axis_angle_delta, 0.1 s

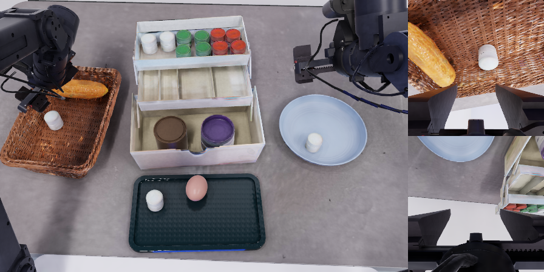R 396 -205 231, 68 18 -71, -25 97 1, 87. L 406 361 95, 17 42 -89, -92 38 0, 55. Camera -102 -8 715, 56 3 -83, 4 -100 0

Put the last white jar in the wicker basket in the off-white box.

right position: 0.0 0.0 0.0; gripper: 8.8
left position: -1.2 -0.1 -1.0; rotation: 0.21 0.50 0.84 0.3; gripper: 5.5
